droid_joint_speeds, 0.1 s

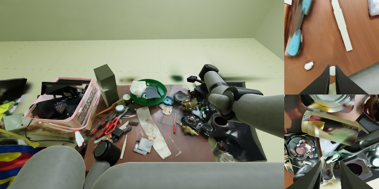R joints -35 -5 17 -42 -78 38 -70, 609 -275 120, 4 3 -100, 65 -76 0, 27. L joints 39 28 -10 -141 -53 74 -58, 311 202 50, 20 -9 -98, -49 -87 -2, 8. Torso joints 178. Base. Camera 64 58 726, 69 0 -72, 0 -100 0

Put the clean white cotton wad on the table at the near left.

[0.00, 0.00, 0.00, 0.00, 0.00, 0.00, 0.00, 0.71, 0.10, -0.03, 0.13, 0.00, 0.03, -0.06, 0.00, 0.95, 0.000, 0.000, 0.000, 0.00]
